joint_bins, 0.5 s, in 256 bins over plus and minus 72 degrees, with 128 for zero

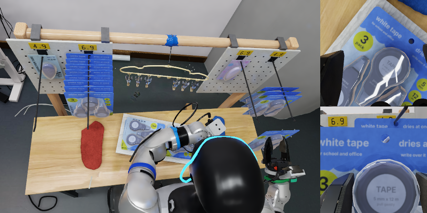R joints 32 -36 -14 -6 67 -50 38, 183 -317 300, 90 5 44, 7 -100 -1, 47. L joints -76 -2 -61 23 -86 62 47, 251 -139 121, 37 -36 -86, -81 -57 -12, 64. Camera -5 194 939, 41 -19 -89, -4 -98 19

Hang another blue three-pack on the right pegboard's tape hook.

119 124 125 134 135 130 132 88 109 124 101 147 156 115 56 203
